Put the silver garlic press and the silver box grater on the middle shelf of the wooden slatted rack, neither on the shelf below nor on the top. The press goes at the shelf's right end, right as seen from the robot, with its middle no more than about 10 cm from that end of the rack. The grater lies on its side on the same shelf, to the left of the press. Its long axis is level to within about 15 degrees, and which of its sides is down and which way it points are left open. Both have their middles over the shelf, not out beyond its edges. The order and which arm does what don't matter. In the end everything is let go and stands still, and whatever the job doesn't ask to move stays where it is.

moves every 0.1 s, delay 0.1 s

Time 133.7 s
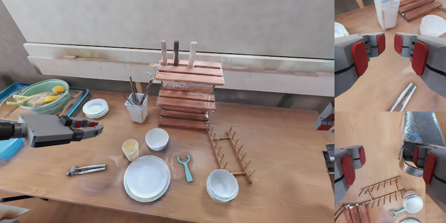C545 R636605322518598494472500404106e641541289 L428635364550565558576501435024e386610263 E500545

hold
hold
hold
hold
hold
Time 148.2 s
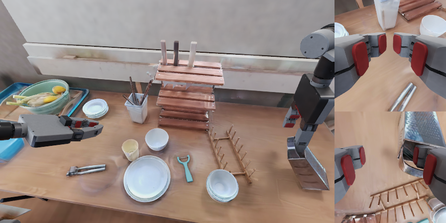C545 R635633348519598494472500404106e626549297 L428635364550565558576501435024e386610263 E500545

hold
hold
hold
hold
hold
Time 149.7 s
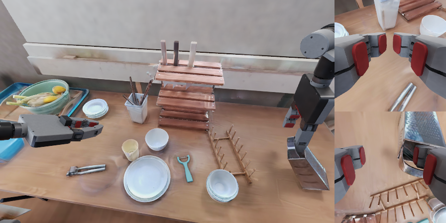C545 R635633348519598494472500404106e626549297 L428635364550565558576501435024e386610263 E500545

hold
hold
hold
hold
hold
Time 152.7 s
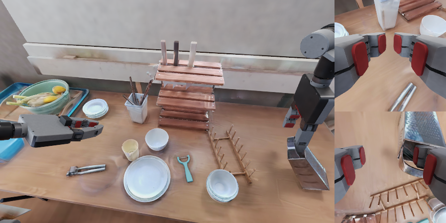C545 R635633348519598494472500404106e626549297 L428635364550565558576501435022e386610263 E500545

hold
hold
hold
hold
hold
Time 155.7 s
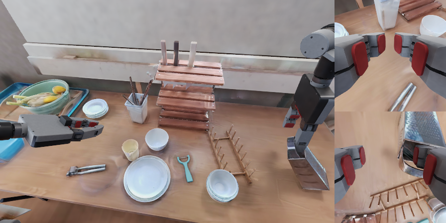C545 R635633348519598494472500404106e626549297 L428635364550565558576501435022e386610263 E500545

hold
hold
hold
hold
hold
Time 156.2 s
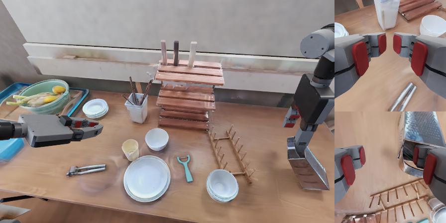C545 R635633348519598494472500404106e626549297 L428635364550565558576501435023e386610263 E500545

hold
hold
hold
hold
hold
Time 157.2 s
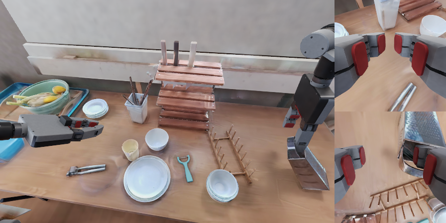C545 R635633348519598494472500404106e626549297 L428635364550565558576501435023e386610263 E500545

hold
hold
hold
hold
hold
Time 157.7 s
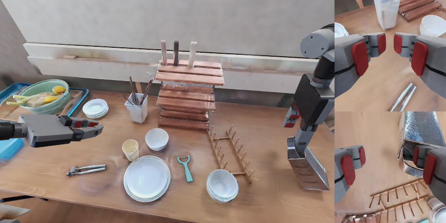C545 R635633348519598494472500404106e626549297 L428635364550565558576501435022e386610263 E500545

hold
hold
hold
hold
hold
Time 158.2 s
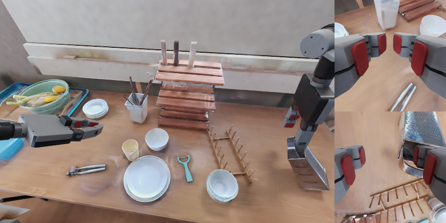C545 R635633348519598494472500404106e626549297 L428635364550565558576501435024e386610263 E500545

hold
hold
hold
hold
hold
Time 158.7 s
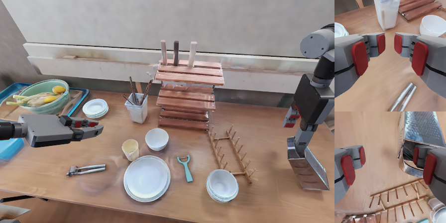C545 R635633348519598494472500404106e626549297 L428635364550565558576501435024e386610263 E500545

hold
hold
hold
hold
R500499500
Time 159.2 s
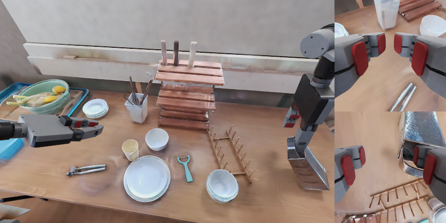C545 R635633348519598494472500404106e626549297 L428635364550565558576501435021e386610263 E500545

R500498500
R500496500
R499494500
R495495498
R492495497
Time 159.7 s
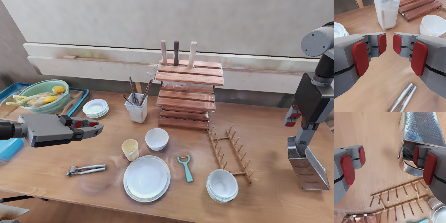C545 R635631348519598494473500404106e626548297 L428635364550565558576501435023e386610263 E500545

R490497496
R488499495
R491500497
R490500496
R488500495
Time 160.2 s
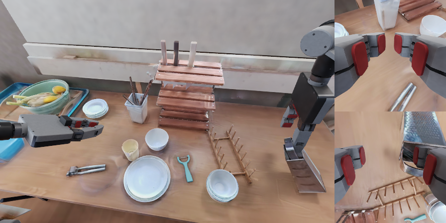C545 R629630346519598495472500404106e626550297 L428635364550565558576501435024e386610263 E500545

R489500496
R489500496
R488500496
R490500496
R489500496
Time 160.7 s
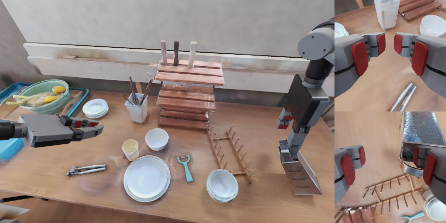C545 R624630343519598495473500404106e625552298 L428635364550565558576501435022e386610263 E500545

R487500495
R490500496
R490500496
R489500496
R489500496
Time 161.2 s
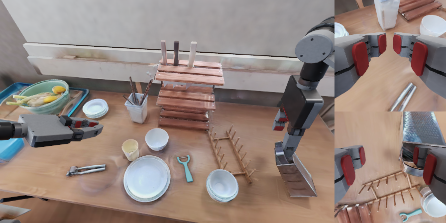C545 R618630341519598495472500404106e624553298 L428635364550565558576501435023e386610263 E500545

R494500498
R495500498
R493500497
R492500497
R493500497
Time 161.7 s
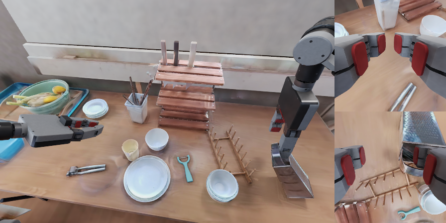C545 R614630340519598495472500404106e623554299 L428635364550565558576501435024e386610263 E500545

R495500498
R495501498
R495501498
R495500498
R496500499
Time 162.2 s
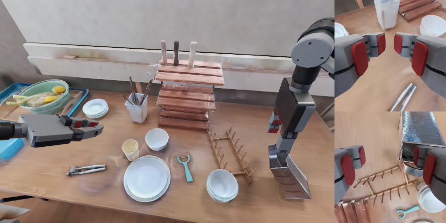C545 R611630338519598495473500404106e622555299 L428635364550565558576501435022e386610263 E500545

R496501499
R496500499
R497500499
R497501499
R498501499
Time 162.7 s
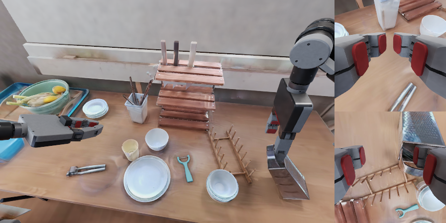C545 R610631338519598495472500404106e621555299 L428635364550565558576501435023e386610263 E500545

R498501499
R498501499
R498501499
R498502499
hold
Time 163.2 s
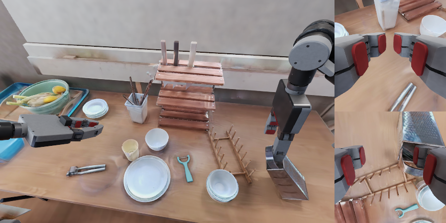C545 R609631337519598495472500404106e621556299 L428635364550565558576501435024e386610263 E500545

hold
R500502500
R500503500
R500502500
hold
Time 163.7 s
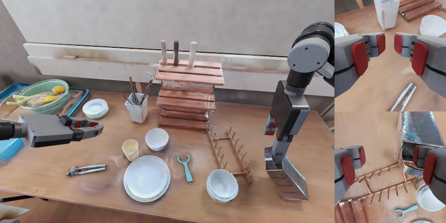C545 R608632337519598494472500404106e621557299 L428635364550565558576501435024e386610263 E500545

R500501500
R500502500
hold
hold
hold
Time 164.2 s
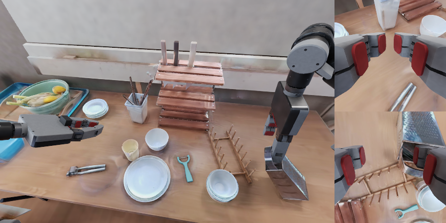C545 R608633337519598494472500404106e621557299 L428635364550565558576501435022e386610263 E500545

hold
hold
hold
hold
hold
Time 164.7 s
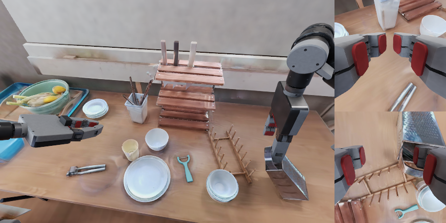C545 R608633337519598494472500404106e621557299 L428635364550565558576501435024e386610263 E500545

hold
hold
hold
hold
hold
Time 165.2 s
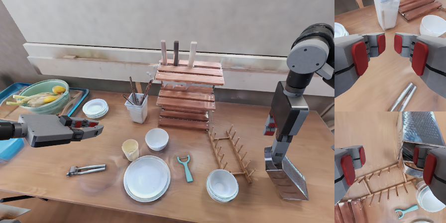C545 R608633337519598494472500404106e621557299 L428635364550565558576501435024e386610263 E500545

hold
hold
hold
hold
hold
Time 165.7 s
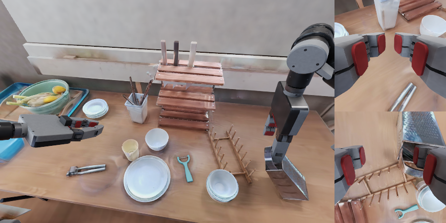C545 R608633337519598494472500404106e621557299 L428635364550565558576501435021e386610263 E500545

hold
hold
hold
hold
hold
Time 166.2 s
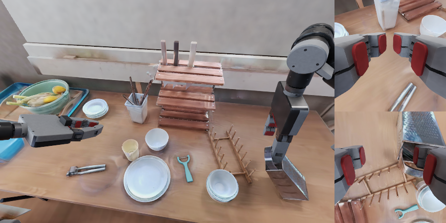C545 R608633337519598494472500404106e621557299 L428635364550565558576501435023e386610263 E500545

hold
hold
hold
hold
hold
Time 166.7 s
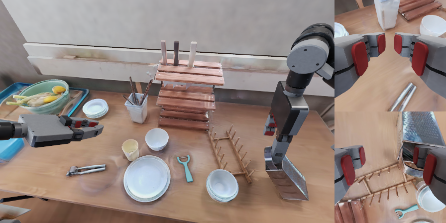C545 R608633337519598494472500404106e621557299 L428635364550565558576501435024e386610263 E500545

hold
hold
hold
hold
hold
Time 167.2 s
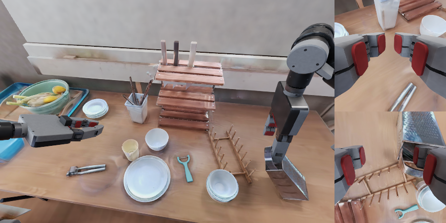C545 R608633337519598494472500404106e621557299 L428635364550565558576501435022e386610263 E500545

hold
hold
hold
hold
hold
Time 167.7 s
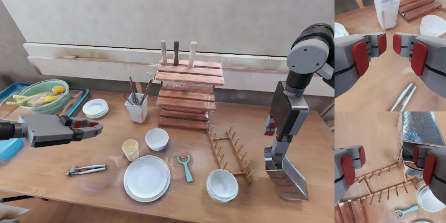C545 R608633337519598494472500404106e621557299 L428635364550565558576501435023e386610263 E500545

hold
hold
hold
hold
hold
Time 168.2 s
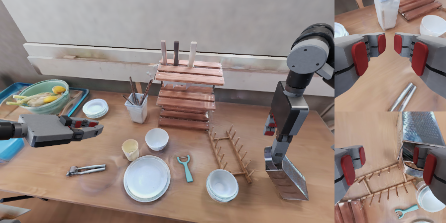C545 R608633337519598494472500404106e621557299 L428635364550565558576501435024e386610263 E500545

hold
hold
hold
hold
hold
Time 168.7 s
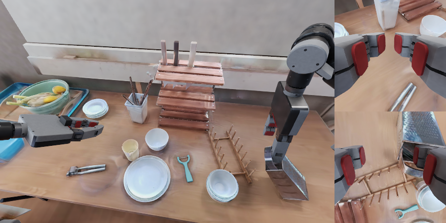C545 R608633337519598494472500404106e621557299 L428635364550565558576501435023e386610263 E500545

hold
hold
hold
hold
hold
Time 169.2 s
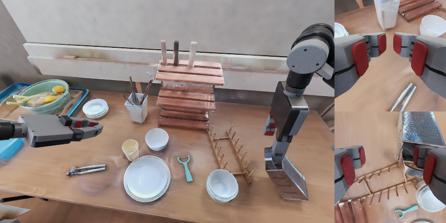C545 R608633337519598494472500404106e621557299 L428635364550565558576501435023e386610263 E500545

hold
hold
hold
hold
hold
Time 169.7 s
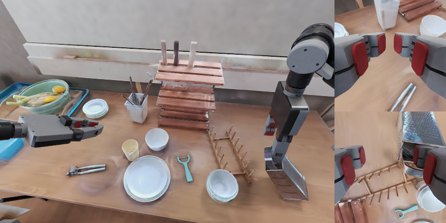C545 R608633337519598494472500404106e621557299 L428635364550565558576501435024e386610263 E500545

hold
hold
hold
hold
hold
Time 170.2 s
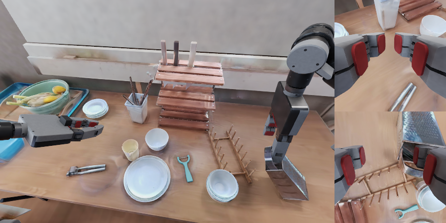C545 R608633337519598494472500404106e621557299 L428635364550565558576501435024e386610263 E500545

hold
hold
hold
hold
hold
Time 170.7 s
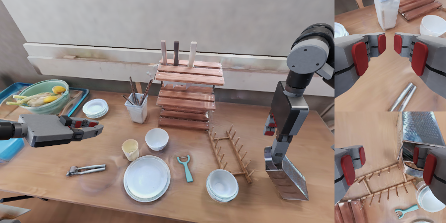C545 R608633337519598494472500404106e621557299 L428635364550565558576501435022e386610263 E500545

hold
hold
hold
hold
hold
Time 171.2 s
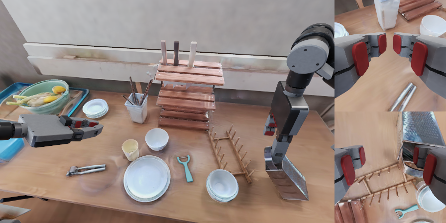C545 R608633337519598494472500404106e621557299 L428635364550565558576501435023e386610263 E500545

hold
hold
hold
hold
hold
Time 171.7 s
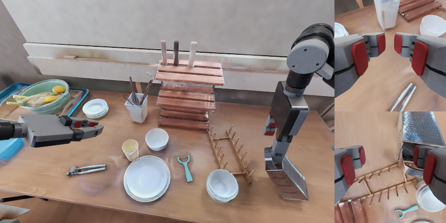C545 R608633337519598494472500404106e621557299 L428635364550565558576501435024e386610263 E500545

hold
hold
hold
hold
hold
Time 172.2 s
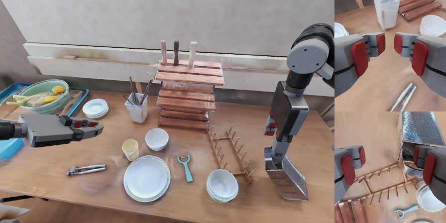C545 R608633337519598494472500404106e621557299 L428635364550565558576501435022e386610263 E500545

hold
hold
hold
hold
hold
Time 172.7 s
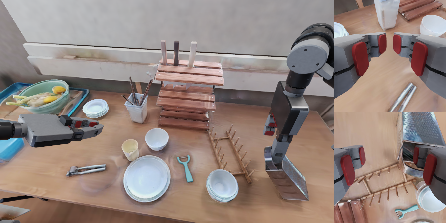C545 R608633337519598494472500404106e621557299 L428635364550565558576501435024e386610263 E500545

hold
hold
hold
hold
hold
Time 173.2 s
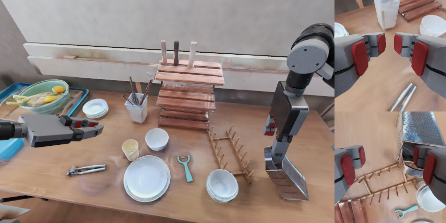C545 R608633337519598494472500404106e621557299 L428635364550565558576501435024e386610263 E500545

hold
hold
hold
hold
hold
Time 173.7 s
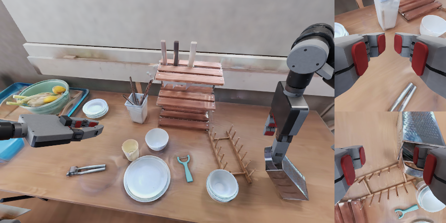C545 R608633337519598494472500404106e621557299 L428635364550565558576501435022e386610263 E500545

hold
hold
hold
hold
hold
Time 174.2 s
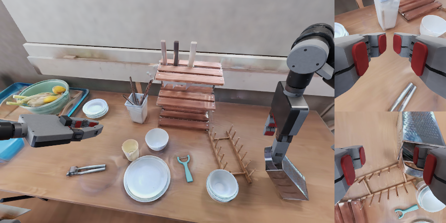C545 R608633337519598494472500404106e621557299 L428635364550565558576501435023e386610263 E500545

hold
hold
hold
hold
hold
